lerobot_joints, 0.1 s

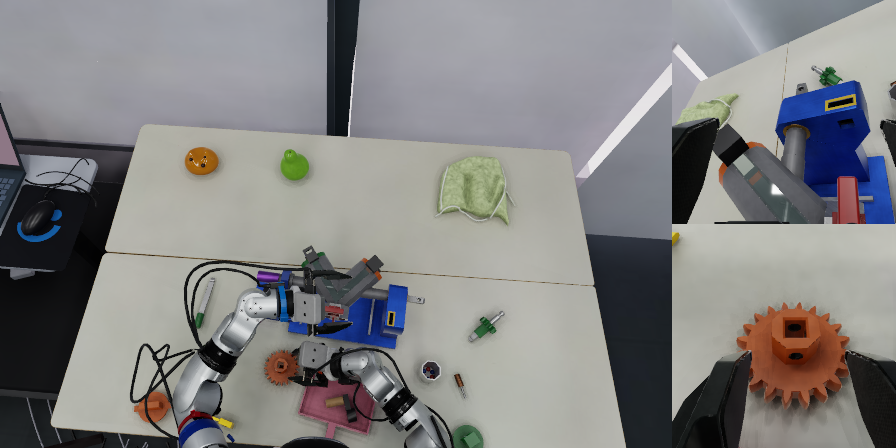R joints -44 -17 41 8 13 25 47, 256 82 43, 4 87 -49, 100 -5 0, 49. L joints -66 42 -29 8 -31 9 -55, 340 -23 238, 19 -95 -25, -88 -6 -47, 81. Camera 39 -18 1109, 47 3 -88, 6 -100 0
{"right_j1.pos": -43.7, "right_j2.pos": -17.2, "right_j3.pos": 41.3, "right_j4.pos": 7.6, "right_j5.pos": 13.4, "right_j6.pos": 25.3, "right_j7.pos": 47.3, "right_grip.pos": 59, "left_j1.pos": -65.8, "left_j2.pos": 42.4, "left_j3.pos": -29.1, "left_j4.pos": 7.6, "left_j5.pos": -30.6, "left_j6.pos": 8.9, "left_j7.pos": -55.1, "left_grip.pos": 99}

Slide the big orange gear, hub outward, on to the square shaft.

{"right_j1.pos": -44.2, "right_j2.pos": -15.4, "right_j3.pos": 42.0, "right_j4.pos": 10.0, "right_j5.pos": 12.6, "right_j6.pos": 24.3, "right_j7.pos": 46.5, "right_grip.pos": 59, "left_j1.pos": -65.8, "left_j2.pos": 42.4, "left_j3.pos": -29.1, "left_j4.pos": 7.7, "left_j5.pos": -30.6, "left_j6.pos": 8.9, "left_j7.pos": -55.1, "left_grip.pos": 100}
